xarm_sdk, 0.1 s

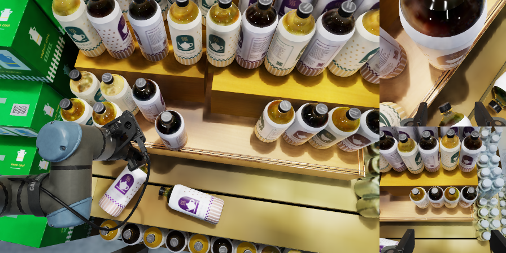R 380 -365 703, 48 1 -88, 0 -100 -2, 88. L 425 167 225, 23 -25 -94, -79 -62 -3, 58. Camera 271 -47 953, 31 11 -95, 15 -99 -6
right.set_servo_cartesian([379.5, -364.8, 703.2, -179.0, -28.7, -0.8])
right.set_gripper_position(849)
left.set_servo_cartesian([425.4, 167.0, 225.1, -178.4, -19.9, -52.5])
left.set_gripper_position(561)

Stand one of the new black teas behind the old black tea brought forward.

right.set_gripper_position(850)
left.set_servo_cartesian([424.7, 170.3, 208.8, -177.7, -18.6, -49.7])
left.set_gripper_position(558)
